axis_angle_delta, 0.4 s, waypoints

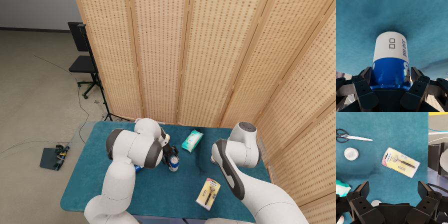R 322 -258 312, -3 1 -100, -100 3 3, 85. L 422 12 80, -43 -56 -71, 80 -60 -1, 69. Camera -118 37 1154, 69 4 -73, 10 -99 4

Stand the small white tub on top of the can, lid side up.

left position: 3.2 4.1 5.0; gripper: 8.5
